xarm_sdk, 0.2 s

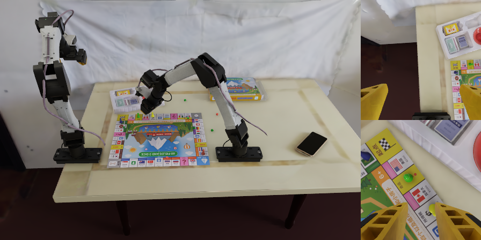R 288 68 55, 28 40 -87, 82 -57 0, 35. L 270 389 329, 48 -1 -87, -3 -100 0, 94. Camera -917 -80 923, 79 -1 -61, -1 -100 0
right.set_servo_cartesian([288.1, 68.4, 54.6, 179.7, -29.6, 55.7])
right.set_gripper_position(313)
left.set_servo_cartesian([269.5, 388.6, 328.9, 179.8, -29.0, -1.4])
left.set_gripper_position(850)

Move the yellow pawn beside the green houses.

right.set_servo_cartesian([288.3, 32.2, 55.7, 180.0, -29.9, 52.9])
right.set_gripper_position(321)
left.set_servo_cartesian([269.6, 388.6, 329.1, 179.8, -29.0, -1.5])
